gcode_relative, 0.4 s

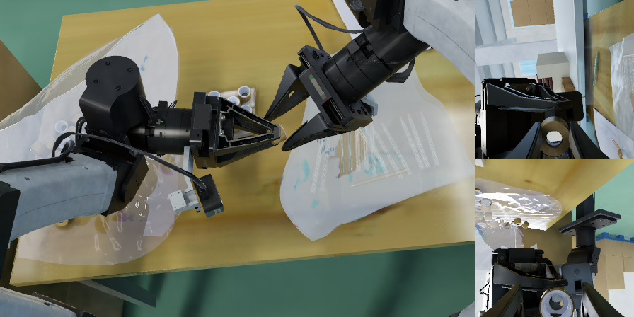R 257 -20 169, -34 70 -62, -88 -47 -5, 42. L 246 -1 170, -3 -100 -5, 8 4 -100, 20. Camera 0 1 700, 38 6 -92, 3 -100 -5

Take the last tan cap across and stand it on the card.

T1 G91 G1 X0.0 Y-0.3 Z0.3 A-0.1 B0.1 C0.1 S42.1
T2 G91 G1 X0.0 Y0.0 Z0.0 A0.0 B0.0 C0.0 S13.6
